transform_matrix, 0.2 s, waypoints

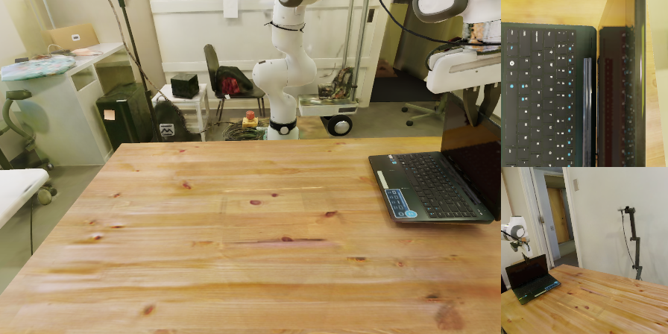R 544 370 211, 7 24 -97, 17 96 25, 7. Camera 1103 -141 489, -82 -1 -57, 1 100 -3
matrix: -0.984 0.165 0.066 0.544 0.176 0.955 0.238 0.370 -0.024 0.246 -0.969 0.211; gripper: 0.007

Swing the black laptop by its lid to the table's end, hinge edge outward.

matrix: -1.000 0.023 0.009 0.535 0.025 0.971 0.238 0.394 -0.003 0.238 -0.971 0.212; gripper: 0.000
